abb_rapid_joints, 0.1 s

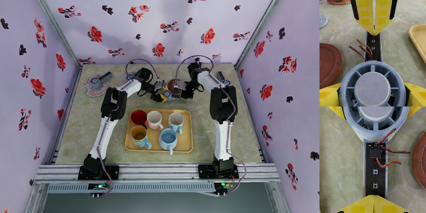R joints 12 129 103 -56 -22 -67, 442 -147 54, 5 39 -92, 99 -16 -2, 0. L joints -23 150 118 -29 62 59, 460 -49 44, -14 -90 -41, -99 15 0, 59. Camera -168 2 960, 51 -1 -86, -1 -100 1
T_ROB_R: MoveAbsJ [12.0,128.9,103.2,-56.1,-21.9,-67.2], vmax, fine, tool0;
T_ROB_R: g_MoveTo 0.0;
T_ROB_L: MoveAbsJ [-22.7,150.2,118.0,-29.2,62.2,58.8], vmax, fine, tool0;
T_ROB_L: g_MoveTo 58.9;

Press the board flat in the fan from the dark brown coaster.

T_ROB_R: MoveAbsJ [11.9,129.7,103.2,-56.3,-22.1,-67.2], vmax, fine, tool0;
T_ROB_L: MoveAbsJ [-22.7,150.2,118.0,-29.2,62.1,58.7], vmax, fine, tool0;
T_ROB_L: g_MoveTo 18.8;
